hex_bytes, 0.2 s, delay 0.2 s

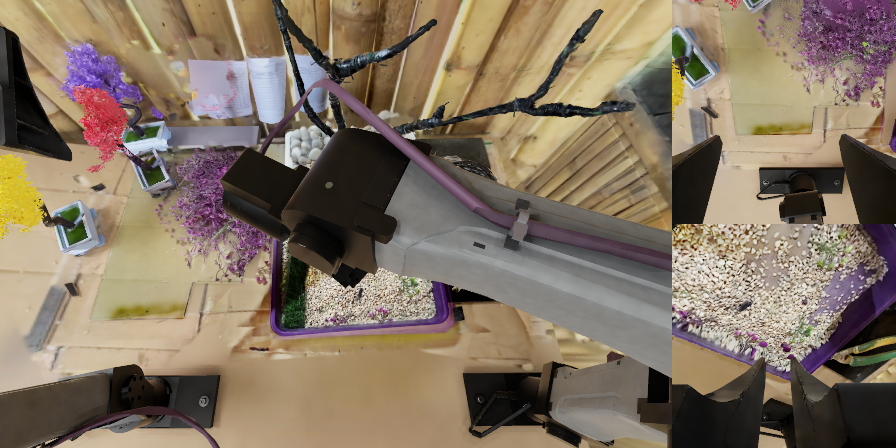R 32 403 127, 5 95 31, 68 -26 69, 18. L -348 243 206, -1 88 47, 100 1 0, 87. Camera 547, -1 91 42, 100 1 0

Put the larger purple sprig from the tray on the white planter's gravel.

91883182F69C91B851FFF800800800800800800000
